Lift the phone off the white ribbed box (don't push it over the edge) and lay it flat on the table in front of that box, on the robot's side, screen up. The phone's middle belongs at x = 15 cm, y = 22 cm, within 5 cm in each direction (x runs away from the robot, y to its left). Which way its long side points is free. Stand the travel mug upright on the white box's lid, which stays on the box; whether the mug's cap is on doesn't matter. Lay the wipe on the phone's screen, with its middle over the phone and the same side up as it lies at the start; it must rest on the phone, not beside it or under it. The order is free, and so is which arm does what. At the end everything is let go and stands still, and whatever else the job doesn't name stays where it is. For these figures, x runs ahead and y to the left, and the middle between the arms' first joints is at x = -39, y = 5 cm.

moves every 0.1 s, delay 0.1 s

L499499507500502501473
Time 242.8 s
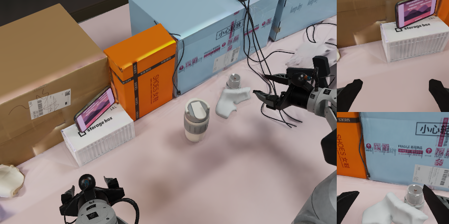C552 R571716449424528559562500579082e639707333 L449716360471560575594502535083e529709275

L498498513499504502473
L495495526499508504484
L492492537499512506500
L490489549498515508500e462490530
L488487557497517510500e457485536
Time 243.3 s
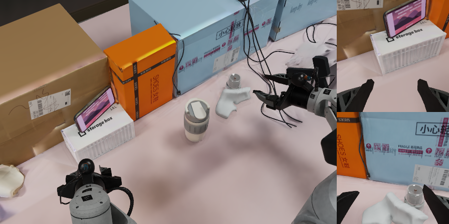C552 R571716449424528559562500579082e639707333 L446715375479560577598511519057e518705281

L488484562498519510500
L486485561498519510500
L485489558498517509500
L486492555498516509500
L488496544499513507500
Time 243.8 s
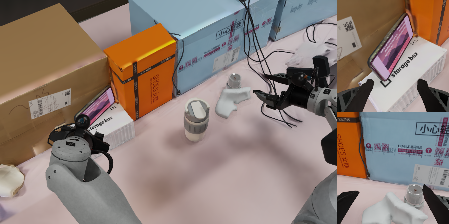C552 R571716449424528559562500579082e639707333 L441711405495561579595527485057e500695298

L490499536500510505500
L493502524500506503500
L497502516500503502500
L498501507
L500501503
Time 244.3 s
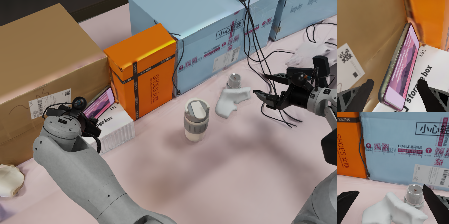C552 R571716449424528559562500579082e639707333 L438712416500561579591533475057e494686308

hold
hold
hold
L501504505
L502508509
L503516517
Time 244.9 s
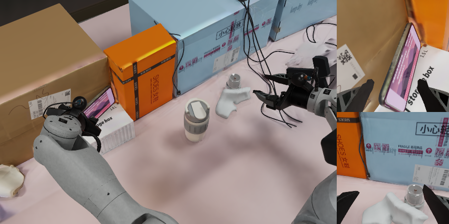C552 R571716449424528559562500579082e639707333 L438714417500561580591533476057e494684310

L503521523500501500500
L504520523
L502515521
L501509515500500499488
L502505510500500499488
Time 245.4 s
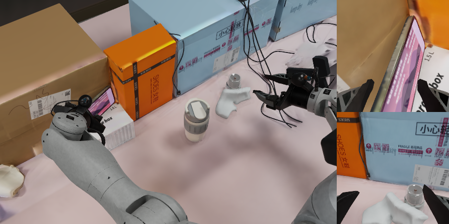C552 R571716449424528559562500579082e639707333 L439723427500561579591532475052e494680317

L504501501500500500480
L507500494500500500486
L510501488500500500482
L511503485500500500488
L511503483499500500482
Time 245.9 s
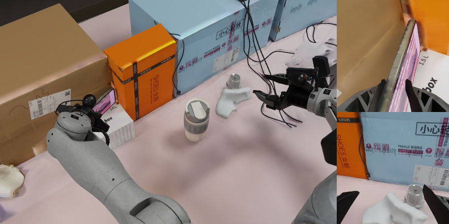C552 R571716449424528559562500579082e639707333 L442722425500560580591533475023e496683315

L511501482499500500487
L508500486500500500482
L505500490500500500488
L502500494500499500490
L500500496500499500490
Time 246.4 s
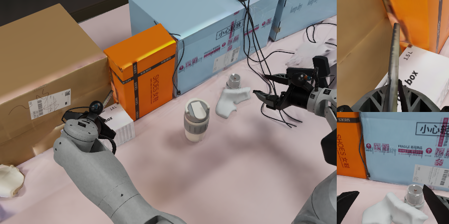C552 R571716449424528559562500579082e639707333 L447722420501561579591533474011e499690309

L499500498500500500490
L499500499
L498500499
L498500499
L498500499
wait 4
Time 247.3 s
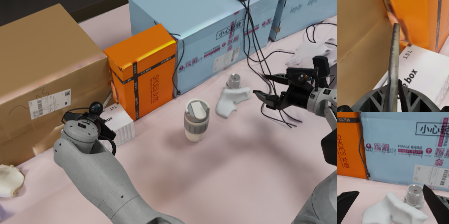C552 R571716449424528559562500579082e639707333 L446722420501561579591533474011e499690308

hold
L500497498
L499494496
L499488491501499497490
L501484488501499495490
L504484484501499489490
L508486482501498483490
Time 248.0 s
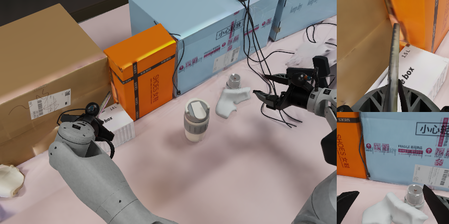C552 R571716449424528559562500579082e639707333 L448717414506561579594523475011e498691306

L511490480501497478490
L515494479502496474490
L517499478501496472490
L518501477501496471490
L518510474500495471490e502509478
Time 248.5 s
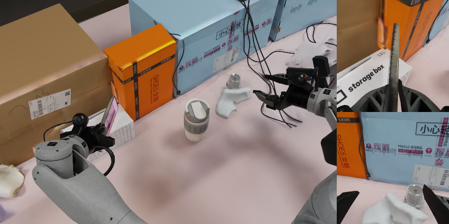C552 R571716449424528559562500579082e639707333 L455715403528551581596477482011e499693301

L518519471498494472490e503511473
L517535465493495474490
L518539466493494474490
L514545473493493476490
L512548480493494478490e504505487
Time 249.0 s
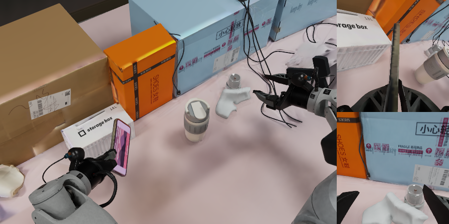C552 R571716449424528559562500579082e639707333 L463730388539542582576435496011e502698292

L509543490494495483490e498500494
L503540493494496489490
L502527499497497493490
L502517503499498496490
L502507505
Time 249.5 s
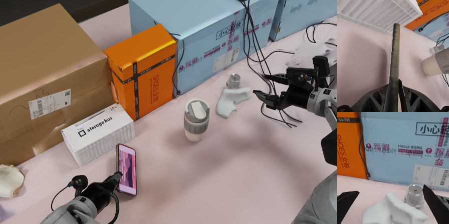C552 R571716449424528559562500579082e639707333 L464748385541541582562422507010e502698291

L502505503
L502502503501500499540e495497499
L503501502500500499540e496498498
L501501499499501500540
L501500500500501500532
